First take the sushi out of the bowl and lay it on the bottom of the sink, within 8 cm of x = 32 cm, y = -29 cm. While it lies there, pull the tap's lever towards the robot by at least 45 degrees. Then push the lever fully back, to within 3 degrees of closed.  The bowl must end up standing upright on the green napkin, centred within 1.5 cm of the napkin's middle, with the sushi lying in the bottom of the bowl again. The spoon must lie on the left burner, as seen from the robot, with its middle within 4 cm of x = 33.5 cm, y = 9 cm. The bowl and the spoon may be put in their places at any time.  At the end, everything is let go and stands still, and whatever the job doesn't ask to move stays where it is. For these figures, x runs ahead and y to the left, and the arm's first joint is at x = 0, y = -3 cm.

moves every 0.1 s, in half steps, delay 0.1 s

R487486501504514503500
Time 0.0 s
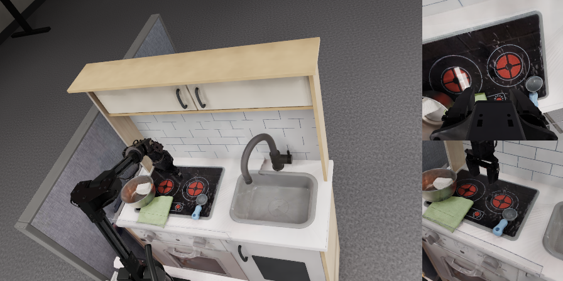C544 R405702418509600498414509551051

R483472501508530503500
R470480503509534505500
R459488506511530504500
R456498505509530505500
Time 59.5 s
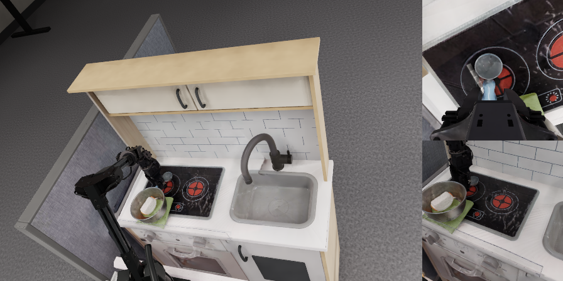C544 R386709425499600495423503564041

R503426507507500501509
R504470509507500501500
R504490505
R504494503
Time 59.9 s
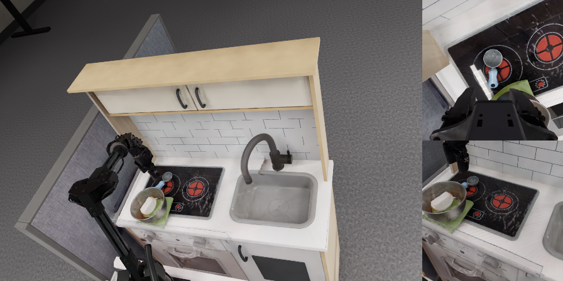C544 R386700425499600498423501564049

R504494503
R504494503
R503496501
R501498502
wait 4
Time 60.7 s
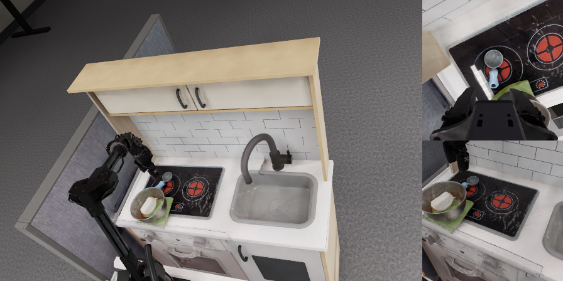C544 R386700426499600498423500564049

hold
hold
hold
hold
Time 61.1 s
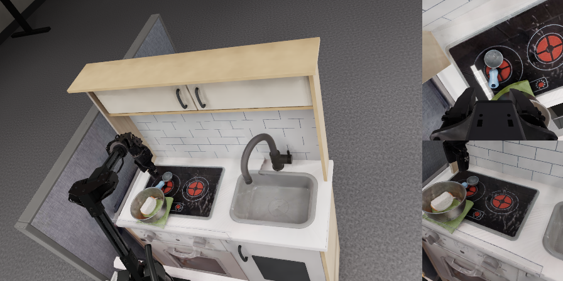C544 R386700426499600498423500564049

hold
hold
hold
hold
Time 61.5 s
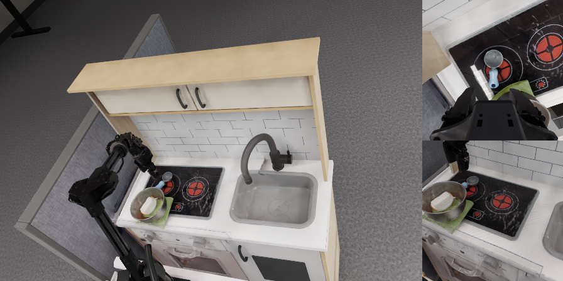C544 R386700426499600498423500564049

hold
hold
hold
hold
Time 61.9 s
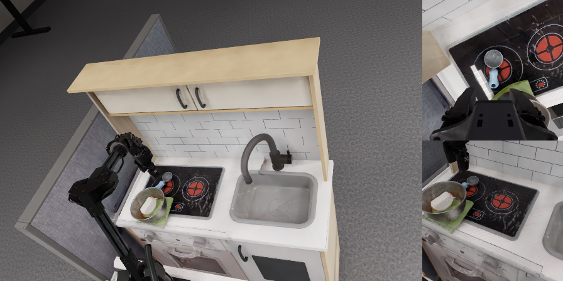C544 R386700426499600498423500564049

done
